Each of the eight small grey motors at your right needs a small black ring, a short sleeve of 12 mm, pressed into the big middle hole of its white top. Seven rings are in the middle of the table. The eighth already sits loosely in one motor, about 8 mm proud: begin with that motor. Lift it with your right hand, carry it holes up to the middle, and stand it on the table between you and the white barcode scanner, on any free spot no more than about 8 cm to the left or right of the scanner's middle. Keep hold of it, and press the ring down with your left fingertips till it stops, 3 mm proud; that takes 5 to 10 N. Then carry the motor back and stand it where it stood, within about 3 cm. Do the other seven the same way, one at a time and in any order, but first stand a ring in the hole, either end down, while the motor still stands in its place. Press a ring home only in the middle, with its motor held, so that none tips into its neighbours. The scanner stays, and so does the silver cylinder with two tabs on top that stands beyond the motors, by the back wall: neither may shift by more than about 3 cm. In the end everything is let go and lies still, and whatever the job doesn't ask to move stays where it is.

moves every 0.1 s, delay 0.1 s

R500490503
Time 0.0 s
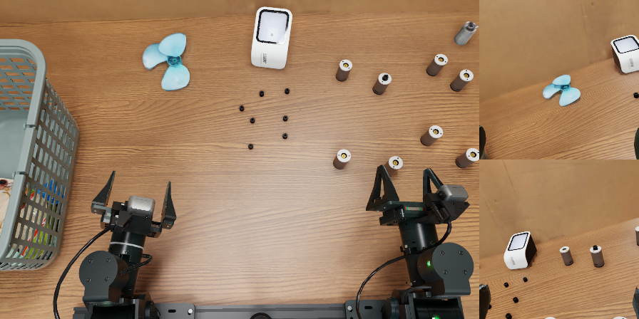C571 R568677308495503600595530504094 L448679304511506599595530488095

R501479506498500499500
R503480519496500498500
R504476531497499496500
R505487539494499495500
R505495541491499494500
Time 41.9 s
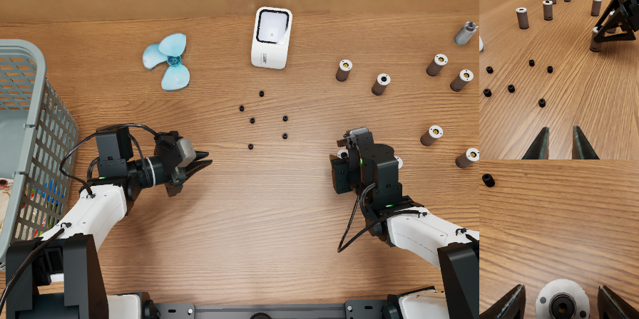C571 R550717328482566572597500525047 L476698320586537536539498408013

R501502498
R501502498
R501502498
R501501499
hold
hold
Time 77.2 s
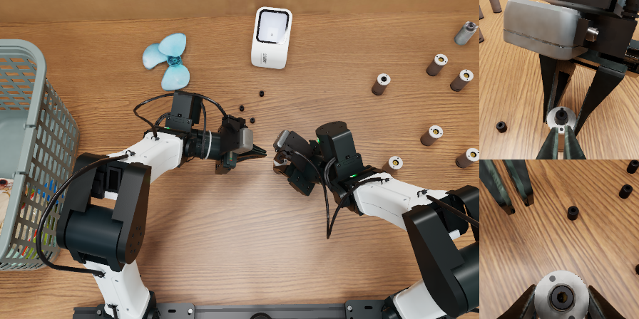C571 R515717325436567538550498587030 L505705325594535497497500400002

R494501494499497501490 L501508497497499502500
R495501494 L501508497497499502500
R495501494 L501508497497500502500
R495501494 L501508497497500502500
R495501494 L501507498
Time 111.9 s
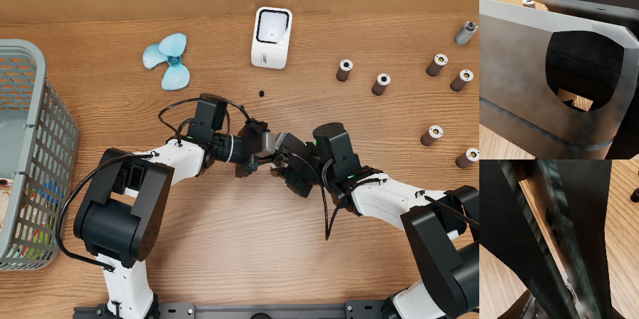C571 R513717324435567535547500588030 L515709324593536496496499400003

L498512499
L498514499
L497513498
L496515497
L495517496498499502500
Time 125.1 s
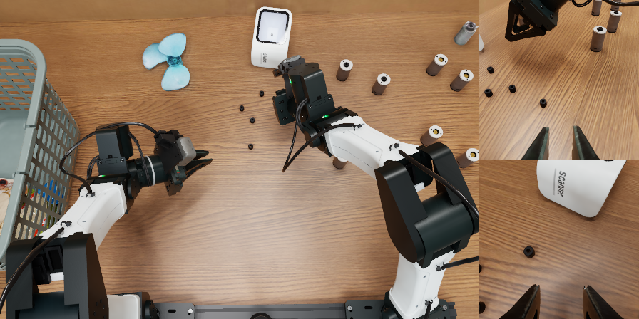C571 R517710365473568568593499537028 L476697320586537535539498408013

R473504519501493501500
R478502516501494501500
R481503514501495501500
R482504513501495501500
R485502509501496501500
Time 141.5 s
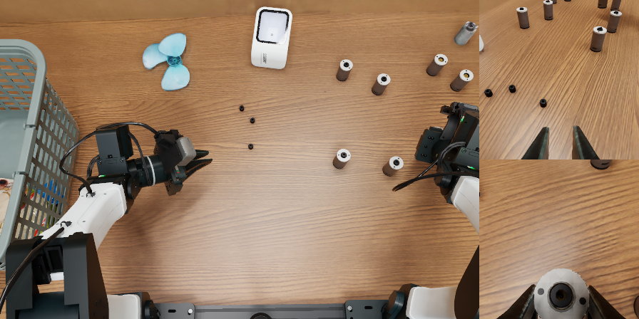C571 R599708337517572567597500475030 L476697320586537535539498408013

R472453507507484498490
R467452510509483497490
R460456510509481497490
R459461508508481498490
R458465506508480498490
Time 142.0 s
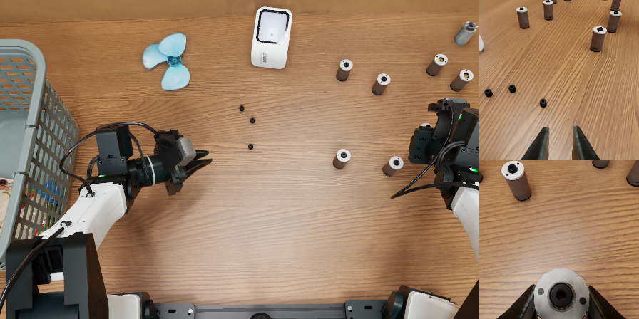C571 R588700334505572569600501492030 L476697320586537535539498408013

R457468505508480499490
R456471504508480499490
R455475501507479499490
R455479499506479499490
R454482498506479500490
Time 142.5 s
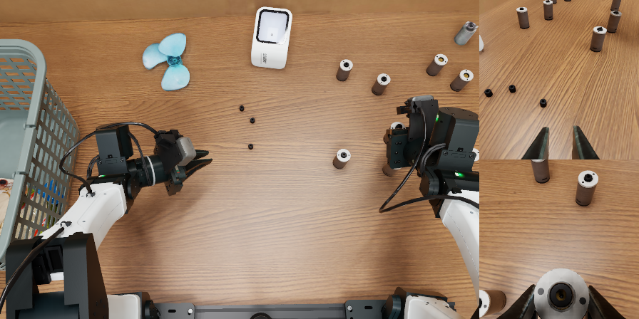C571 R571695333488571570599501516030 L476697320586537535539498408013

R454484497505479500490
R453486495505479500490
R453487494504479500490
R453487494505479500490
R454488494505479501490
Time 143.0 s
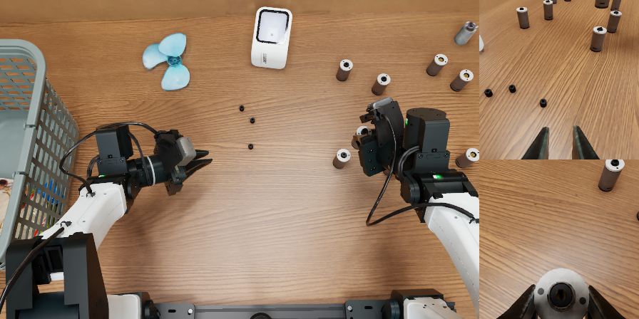C571 R554694330470570565591501541030 L476697320586537535539498408013

R454488494505479501490
R454491495504479501490
R453493496504480501490
R454495497504480501490 L512502501500505500493
R453494499505481502490 L523504503500510500493
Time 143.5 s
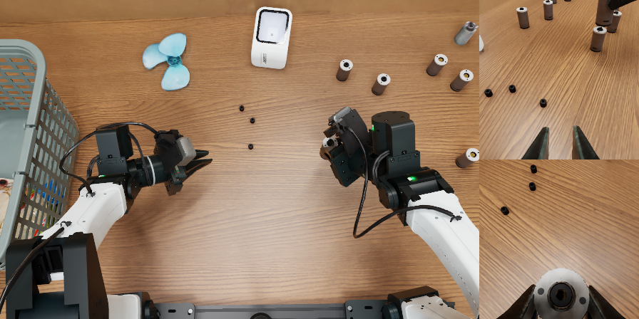C571 R537696326455571555578501563030 L476697320586537535539498408011

R454496500505481502490 L533505505500516500500
R455499500505482503490 L538504505501520499500
R458503501505482503490 L539503505503522499500
R460508501505483503490 L538502505504523499500
R468512500504484502490 L532501504506520498500
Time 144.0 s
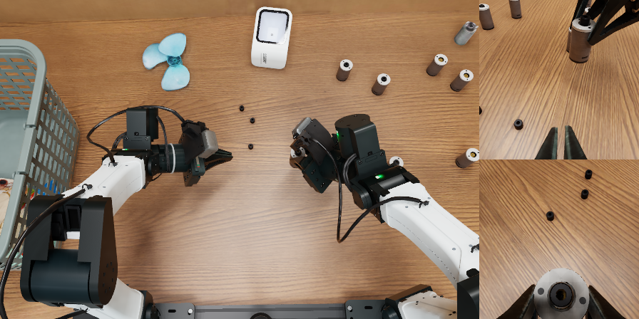C571 R523701323445570545564501577030 L487701322591539517522492403003

R475514500503486502490 L527500504508516498500
R482512500503488502490 L522500502507512498500
R486511499503490502490 L520501501505511498500
R489511498502491502490 L519503501503508498500
R491513496501493501490 L518505501503505498500
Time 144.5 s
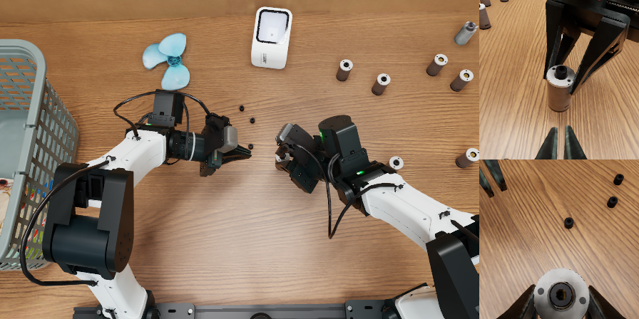C571 R516709325438568539553499585030 L497703324593538499501494400003

R493514495500494501490 L517506500503503499500
R494513496500495501490 L515507498
R494510496501496502490 L512510495496501500500
R495505496501496502490 L508512493494501501500
R495505496500497501490 L507513492494501501500
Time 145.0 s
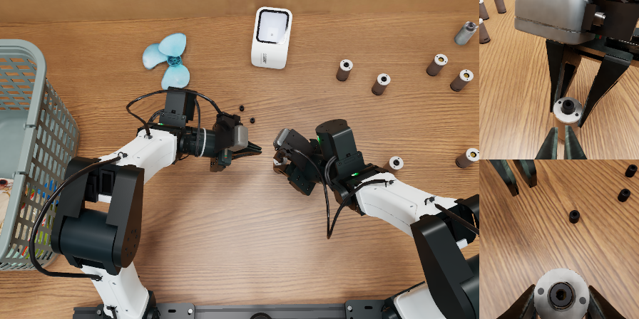C571 R515714324437568537550499587030 L502703326593536499498501400003

R495505498500497501490 L508513493496501501500
R495507498501497501490 L509513493497501501500
R495508497501497501490 L509514492496500501500
R495505497500497501490 L506514491495500502500
R495503497500497501490 L504513491494500502500
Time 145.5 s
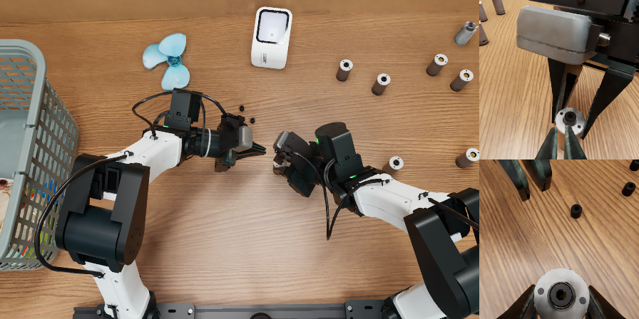C571 R515717324437568537550499587030 L505704326594535498497502400003

R495501497500497501490 L502512492495500502500
R495501497500497501490 L502512492495500502500
R495501497500497501490 L502512492496500502500
R495501497500497501490 L502512492496500502500
R496501497 L502509494497500502500
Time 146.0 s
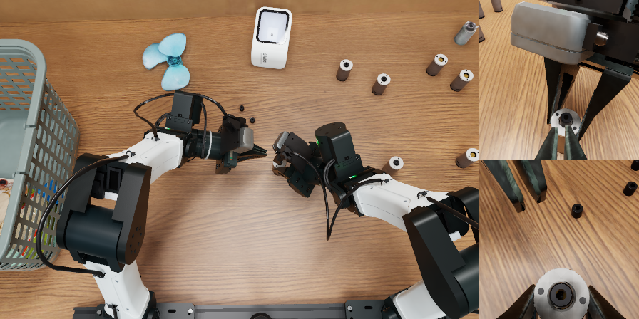C571 R515717324436568537549499587030 L505705325593536497498499400003

R497501498 L501505498
R498501498
hold
hold
hold
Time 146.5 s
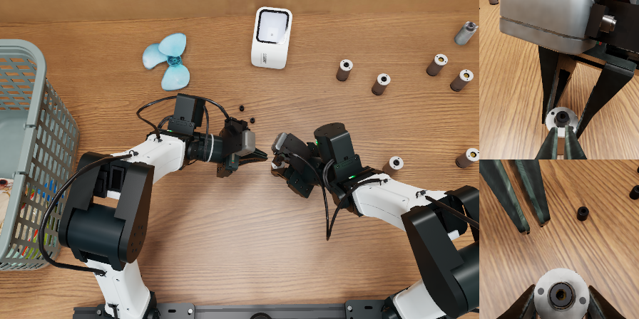C571 R514717324435567535547499588030 L505707324593537497498497400003

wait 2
L511500499
L522501498
L526507496
L522513496495499501500
L511513498494498502500
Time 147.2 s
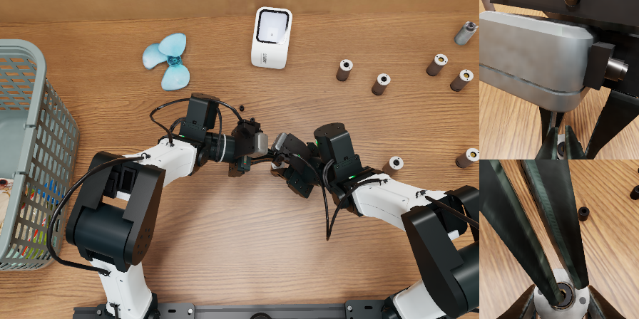C571 R514717324435567535547499588030 L513707324593535497495502400003

L503508499494498502500
L499502501497498501500
hold
hold
hold
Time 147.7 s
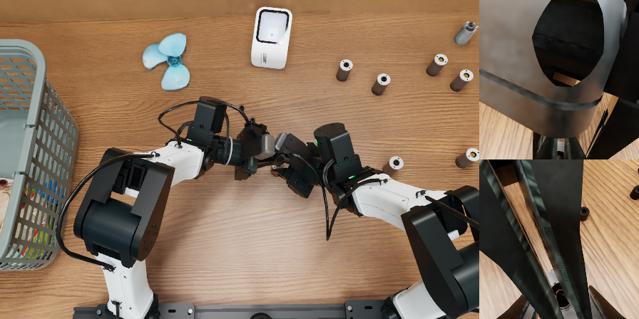C571 R514717324435567535547499588030 L515710323593537496497497400003

L499504501
L499509501
L498512500
L497514498
L497515498
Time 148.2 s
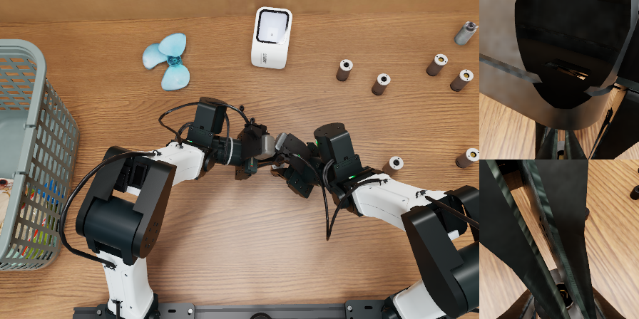C571 R514717324435567535547499588030 L515711323593536497497499400003

L496517498497499502500
L495516498497499503500
L495515498497498503500
L496514498497498503500
L496514498497498503500
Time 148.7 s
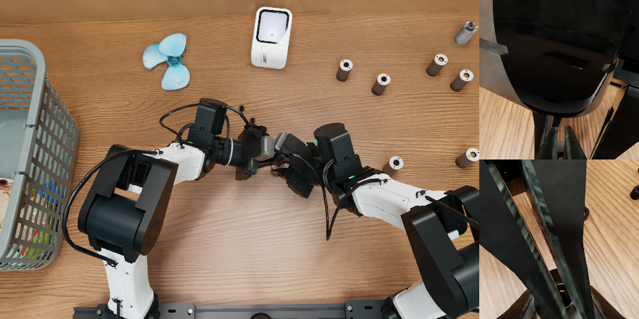C571 R514717324435567535547499588030 L515711323594534496496500400003

L495514498497498503500
L495514498497498503500
L496513498497499503500
L497511498497499503500
L497511498498499503500
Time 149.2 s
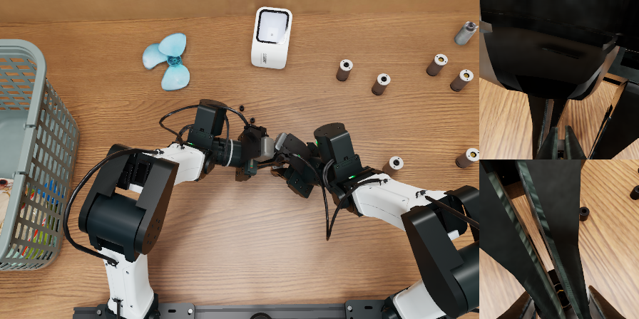C571 R514717324435567535547499588030 L515712323594534496496499400003

L498510499498499503500
L498510498498499503500
L497510499498499503500
L500497499498499503507
L502486500498499503507
L503482502500498503500
R501498500 L498476504502499501506
